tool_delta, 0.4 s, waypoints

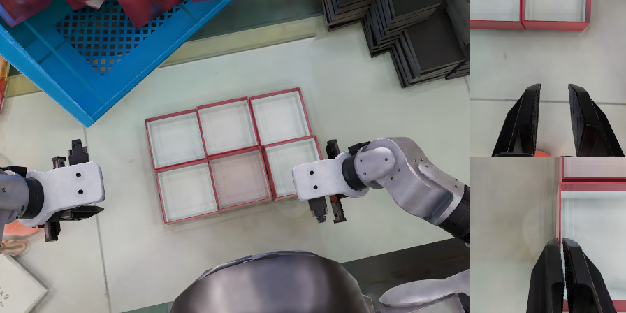R 111 674 94, -53 84 -11, -21 -1 98, 2. L -193 600 72, 43 90 9, 22 -1 -98, 22. Camera 708, 0 98 22, 100 0 0

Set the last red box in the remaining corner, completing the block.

R501504507500498502498 L500500500500500500501
